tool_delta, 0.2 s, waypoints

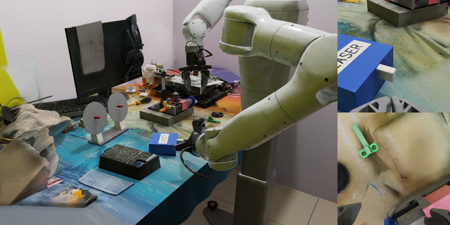R 118 384 1278, 6 98 -17, -95 0 -33, 59. L 63 464 900, -27 40 87, 96 0 29, 0. Camera 522, 0 36 93, 100 1 0

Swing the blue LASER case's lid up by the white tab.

R500500500500500500501 L497500513
